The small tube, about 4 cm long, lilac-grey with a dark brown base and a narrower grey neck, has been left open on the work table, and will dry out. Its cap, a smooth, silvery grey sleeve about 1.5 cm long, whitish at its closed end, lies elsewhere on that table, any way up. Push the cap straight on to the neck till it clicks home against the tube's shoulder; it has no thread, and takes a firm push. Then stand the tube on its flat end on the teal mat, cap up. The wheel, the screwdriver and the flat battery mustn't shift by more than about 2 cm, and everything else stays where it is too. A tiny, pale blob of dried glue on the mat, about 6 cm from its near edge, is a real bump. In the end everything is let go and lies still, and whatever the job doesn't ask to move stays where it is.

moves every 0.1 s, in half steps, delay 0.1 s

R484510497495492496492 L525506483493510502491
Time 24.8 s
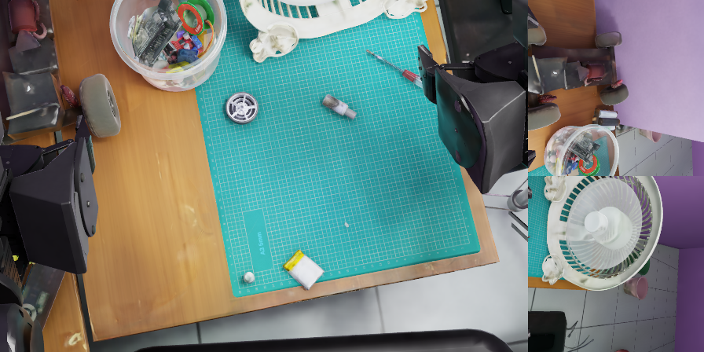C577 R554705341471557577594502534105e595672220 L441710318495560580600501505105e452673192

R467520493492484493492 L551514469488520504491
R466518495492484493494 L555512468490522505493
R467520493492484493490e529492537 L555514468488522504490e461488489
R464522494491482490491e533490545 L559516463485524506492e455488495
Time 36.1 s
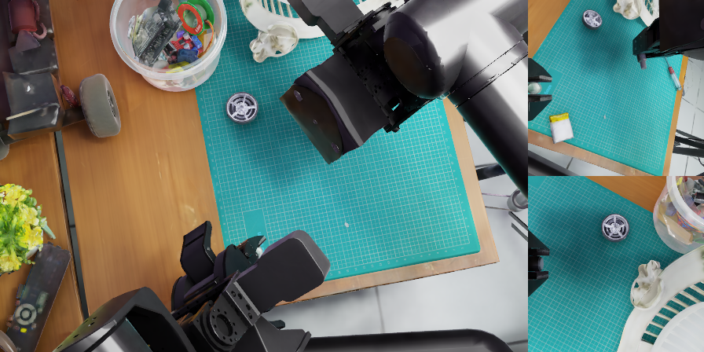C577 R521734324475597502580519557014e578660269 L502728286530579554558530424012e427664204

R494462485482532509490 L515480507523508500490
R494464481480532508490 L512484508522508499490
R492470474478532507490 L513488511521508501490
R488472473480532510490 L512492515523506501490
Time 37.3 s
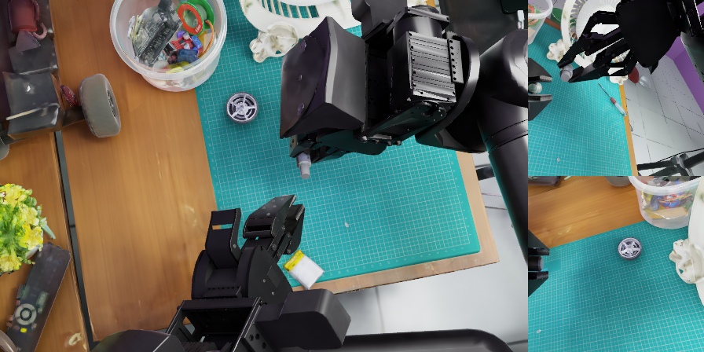C577 R513725312457589488590541485014e575668254 L510721297540544580547565441012e425663204

R497526503488520504490e534498505 L504512514514504503490
R504520499494508500490 L502510507506502500490
R500514500496506501490 L502506507506502500490
R499514504495510502490 L501504509508502501490
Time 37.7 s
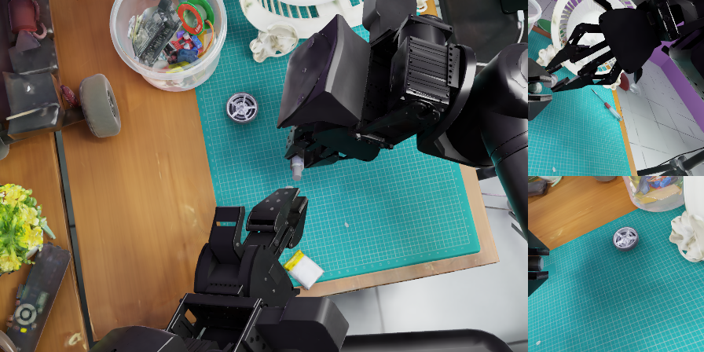C577 R512729313454588487587542474014e578668254 L510722299542538582545570444012e426663206

R498512506493510502490e524494510 L501506509508502501490
R496514505492510504490e529492514 L502506507508502501490
R502518505494508500490 L501508509508502501490
R501514503496508501490 L502508507
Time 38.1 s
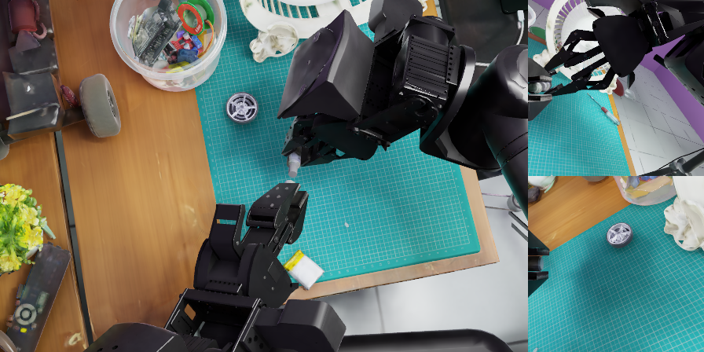C577 R512732314451586486584542465014e581667256 L511723301544533584544573448012e426663207

R499504504 L501506504
Re513496505
Re513496506
hold
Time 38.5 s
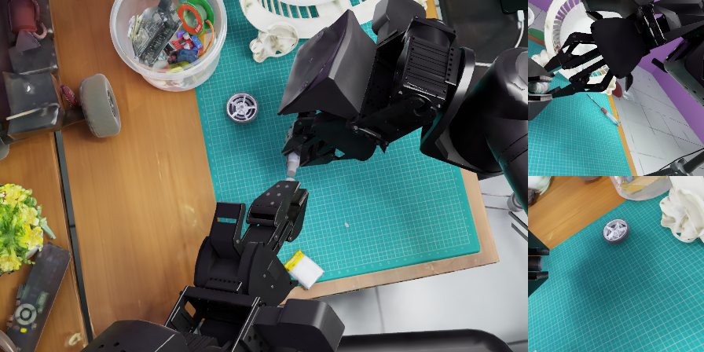C577 R512732314451586486583542463014e582667256 L511724301544533584544573448012e427664207

hold
hold
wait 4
L501504504503502499490
L503508510
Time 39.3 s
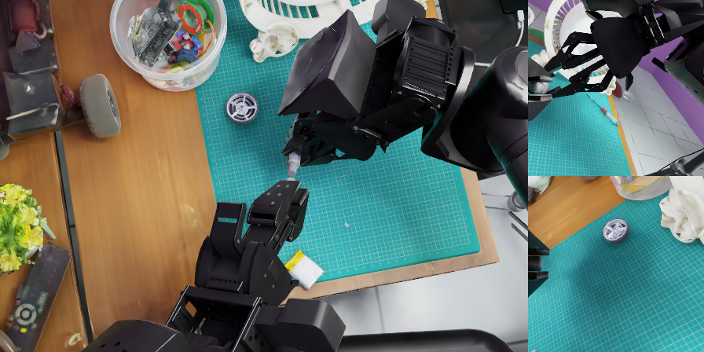C577 R512732314450586486583542463014e583667257 L511724302545531584544574449012e427664208

L499512515
L501510515
L501510517
L502510518
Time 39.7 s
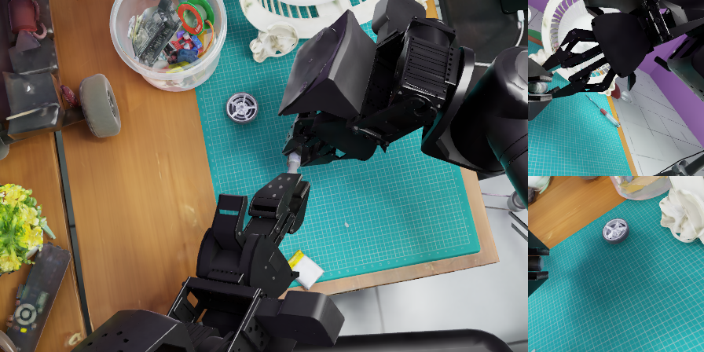C577 R512732314451586486583542463014e583667257 L511726305545531584544574449012e429665210

L502510518
L502512518
L501510515
R496500494 L497508514
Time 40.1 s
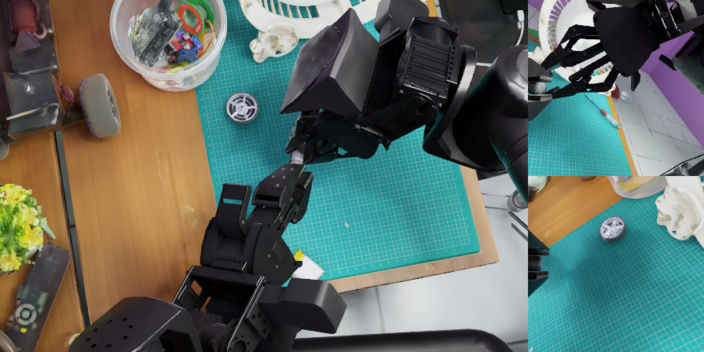C577 R513732315451586487583541463014e583666257 L512728307545531584544574449012e431666212

R494498494 L497506509
R492498493 L495506509
R491498490 L491500495
R489496490 L489492483
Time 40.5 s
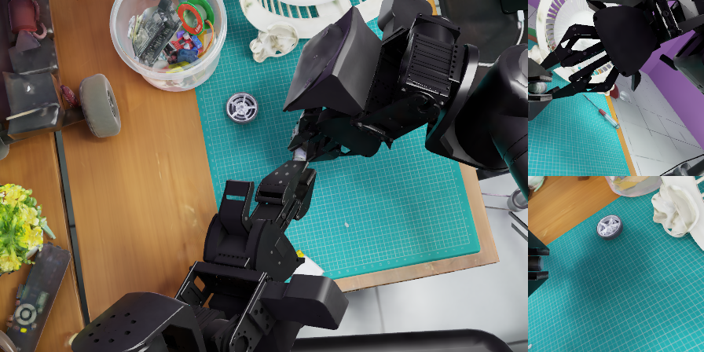C577 R513732316451586487583541463014e583666257 L513728308545531584544574449012e431666212

R491498490 L490494486
R497502497 L498498493
hold
hold
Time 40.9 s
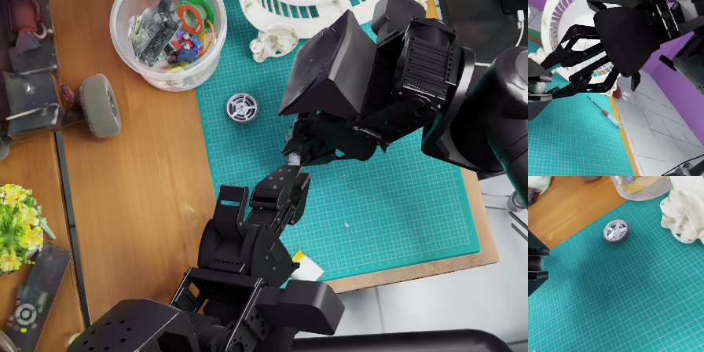C577 R512732314450586486583542463014e583667256 L511727306544531584544574449012e430665211

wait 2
R502500501500500500520
R502500501500500500520
R502500501500500500516
R502500501500500500505
hold
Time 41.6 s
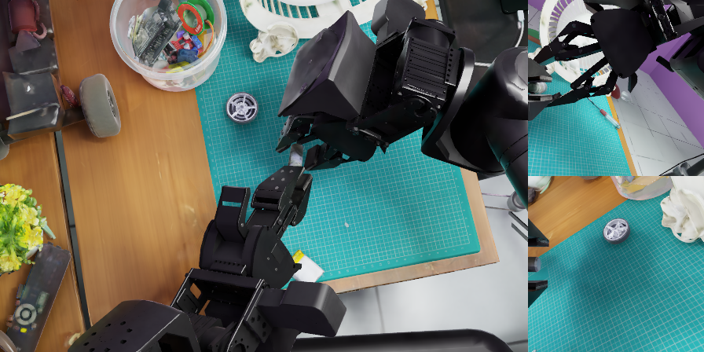C577 R512732314450586486583542463032e583666257 L512727306545531584544574449012e430665211

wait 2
R511484510 L496500499
R523470520 L497500497
R534464524 L495496496487498502490
R538466519e547486516 L494492498472498503490
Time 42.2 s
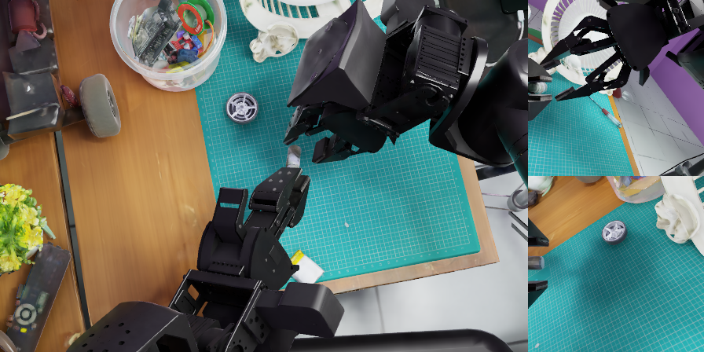C577 R516728317450586486583542463032e586665258 L511728305544536582543572446012e429665211

R543472510e559484512 L493486508468498502490
R549480504 L492486516470498502490
R546484495 L491494520470498502490
R547486493 L493498521468498502490
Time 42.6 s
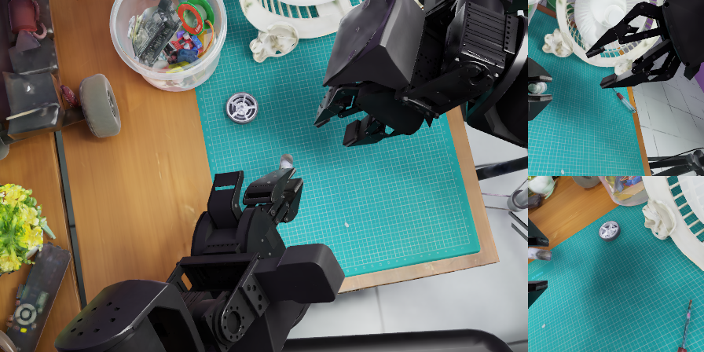C577 R524722319450585487583543464032e595663259 L509729306542557571542557429012e428663214

R549486491e553486493 L495500520467498504490
R552486490e559482495 L495502520469498504490
R553490488 L499506516470498502490
R548492484 L497510514470496502490
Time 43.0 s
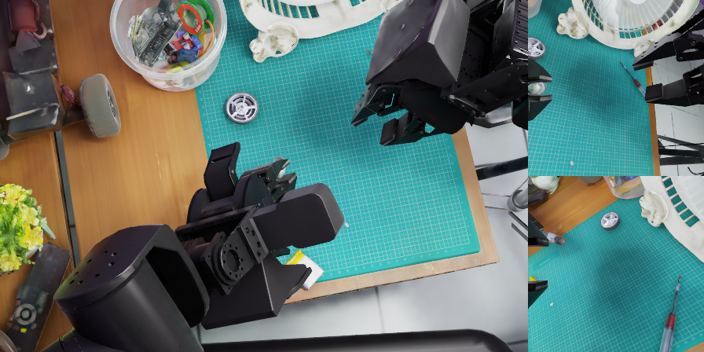C577 R534719317450585487583543463032e604661258 L508731308540574555542538418012e430663221

R531496489 L495504513482496502490
R513502494e526486505 L498504512480498504490
R501502496e520484509 L499514504469498504490
R503502497 L500512513469498504490
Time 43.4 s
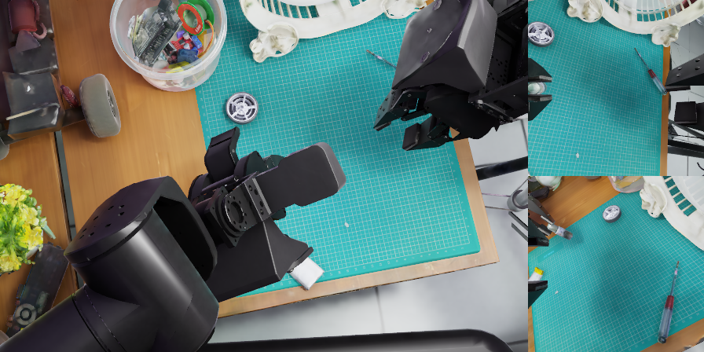C577 R538718316450586487583542463032e608659257 L507734308537584540542523412012e434662229

L497516509467498504490
L496518507466498505490
L496516507468498506490
Re513488506 L497510508482498504490
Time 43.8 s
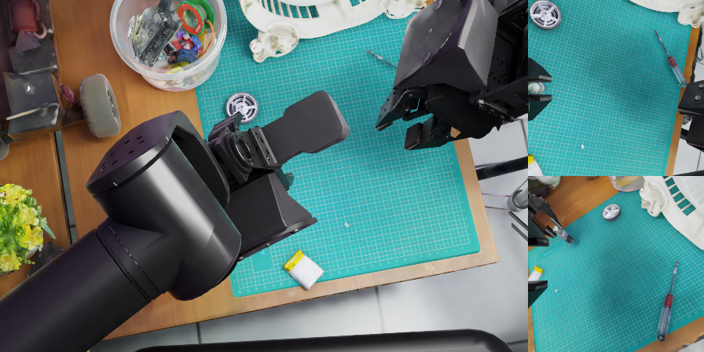C577 R538718316450586487583543464032e610658257 L507737308534592518543502410012e439660239

Re514488509 L497508508
L500514500
L503514499
L503512499
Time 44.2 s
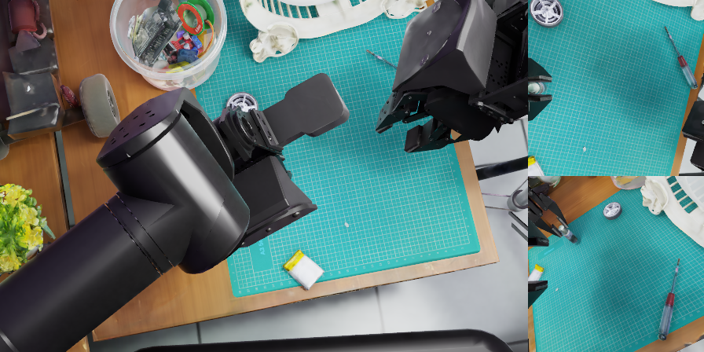C577 R538719316451586486583542464032e611657258 L506740309533593516544500410012e442659242

L504510501
L504508501
L502506501
Re509492505
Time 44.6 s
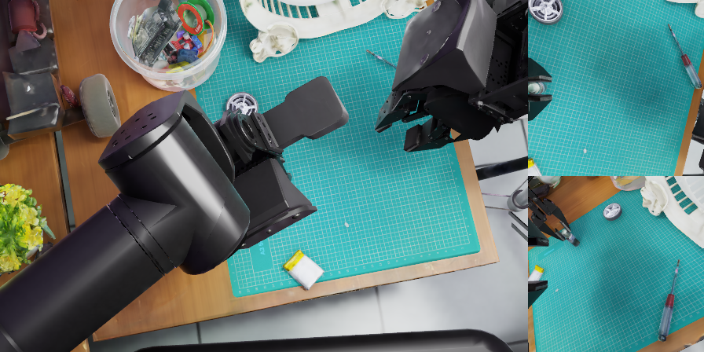C577 R538718316450586486583542464032e611657258 L507741309533593516544500410012e442660242

Re509492505
hold
hold
hold
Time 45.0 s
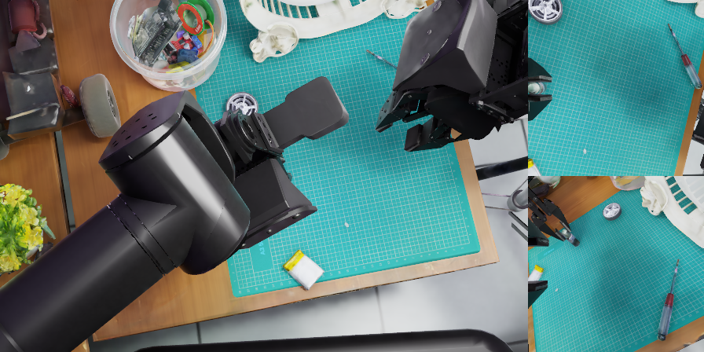C577 R538718316450586486583542464032e612656259 L507741309533593516544500410012e442660242

hold
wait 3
L501500498500500500525
L501500498500500500525
L500500500501500498521
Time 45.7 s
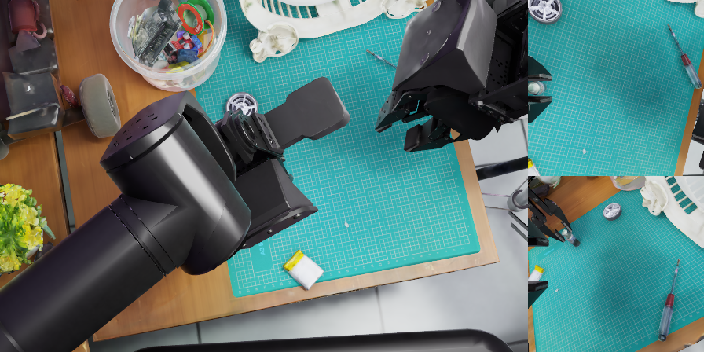C577 R538718316450586486583542464032e612656259 L507741309533593516544500410030e442660242

L499498502501500498506
hold
hold
hold
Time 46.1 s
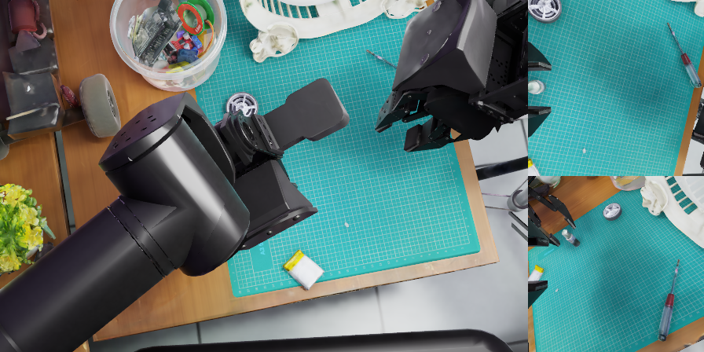C577 R538718316450586486583542464032e612656259 L507741309533593516544500410035e441659241

hold
L493466496
L484432492
L477416494502500501508
L473416493503500499508
L465422486501502498510
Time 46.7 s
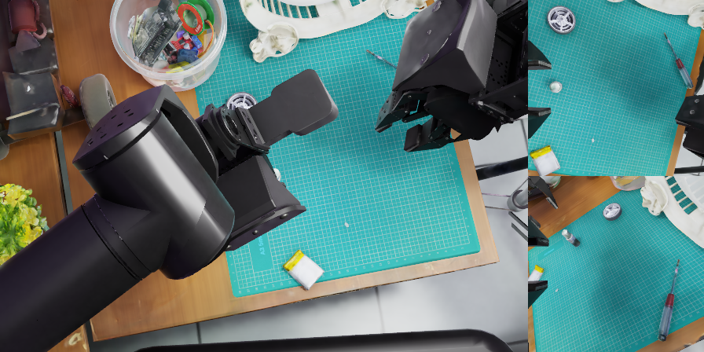C577 R538718316450586486583542464032e612656259 L502728306533593516544499410042e434656241

L458426486503502499506
L455430485502500501506
L452434479
L472458490
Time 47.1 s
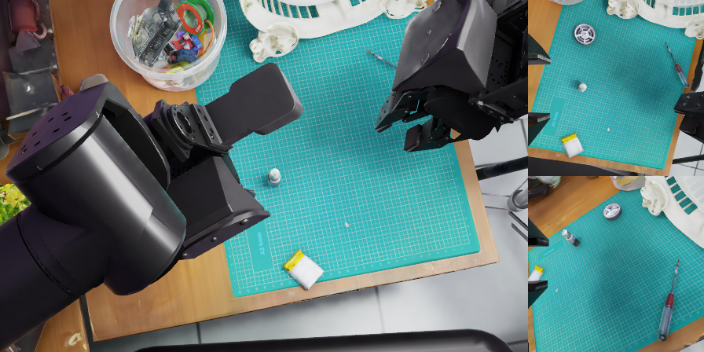C577 R538718316450586486583542464032e612656259 L492714302533593515544499410049e426652239

L492484499
hold
hold
hold
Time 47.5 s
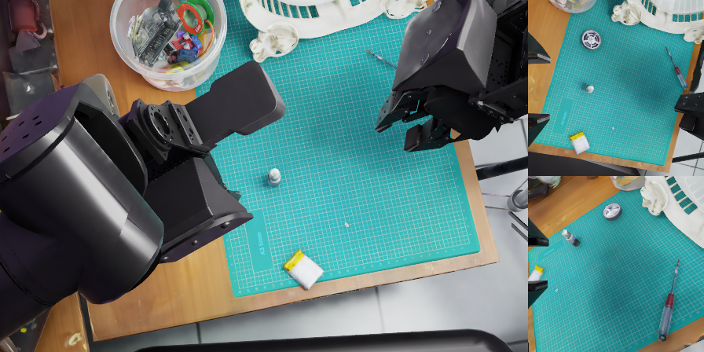C577 R538718316450586486583542464032e612656259 L491712302533593516544500410050e423651238

hold
hold
hold
hold
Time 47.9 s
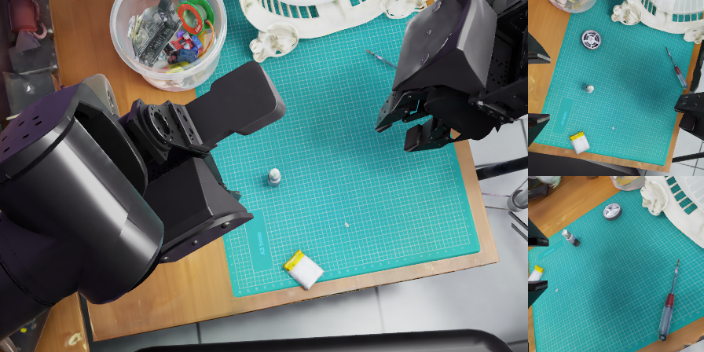C577 R538718316450586486583542464032e612656259 L491712302533593516544500410050e423651238

hold
hold
hold
hold
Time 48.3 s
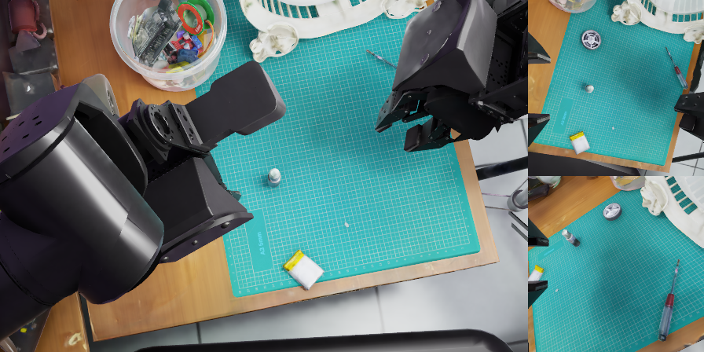C577 R538718316450586486583542464032e612656259 L491712302533593516544500410050e423651238

hold
hold
hold
hold
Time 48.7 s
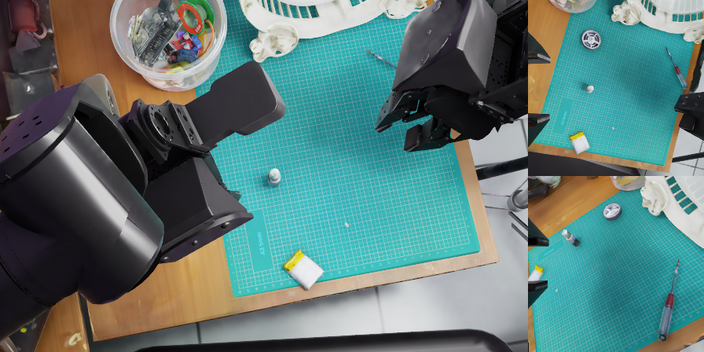C577 R538718316450586486583542464032e612656259 L491712302533593516544500410050e423651238

done
